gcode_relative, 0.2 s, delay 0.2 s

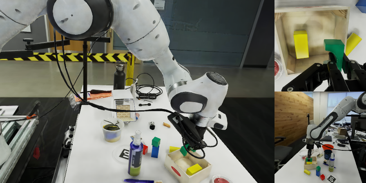R 703 66 97, 3 23 -97, -35 91 20, 17. Camera 354 -507 607, 18 90 -41, 98 -15 9

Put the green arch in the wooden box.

G91 G1 X-1.6 Y0.6 Z-11.7 A0.1 B0.1 C-0.1 S0.0
